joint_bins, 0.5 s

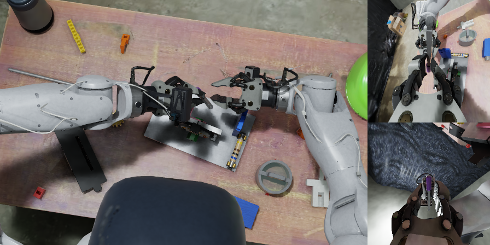R joints -41 -58 34 -56 68 43 68, 433 -52 224, -5 100 -8, -89 -8 -45, 28. L joints -6 -47 32 -105 45 0 12, 403 -18 276, 27 -88 -40, -90 -7 -44, 8. Camera 181 -15 1303, 15 2 -99, 15 -99 0

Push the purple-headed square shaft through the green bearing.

127 122 129 126 130 128 119 57 128 128 128 128 128 128 128 0
